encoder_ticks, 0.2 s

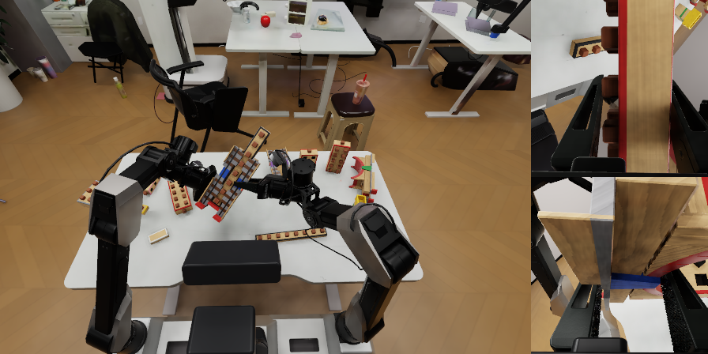R joints 31 104 -57 -39 44 34, 324 -7 271, 28 96 -5, 74 -24 -63, 40. L joints -20 128 -115 56 -47 -55, 365 53 171, 1 -76 -65, 43 -59 69, 43. Camera -86 -54 804, 62 -4 -78, -4 -100 1
2398,3228,1396,1600,2552,2437,40,1821,3500,738,2682,1511,1422,43

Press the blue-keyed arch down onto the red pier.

2398,3227,1395,1604,2552,2437,0,1820,3500,737,2682,1511,1422,0
